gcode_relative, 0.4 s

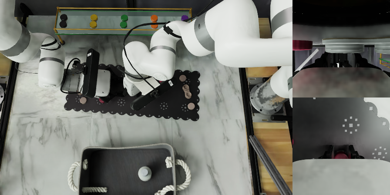R 31 -42 20, 0 0 -100, -62 79 0, 27. L 39 13 29, -1 -94 -34, 100 -1 0, 45. Camera -340 -81 978, 34 1 -94, 1 -100 -1

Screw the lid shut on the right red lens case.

T1 G91 G1 X3.0 Y0.0 Z10.8 A0.0 B0.0 C19.1 S20.9
T2 G91 G1 X0.7 Y79.6 Z19.8 A0.0 B0.0 C0.0 S46.1
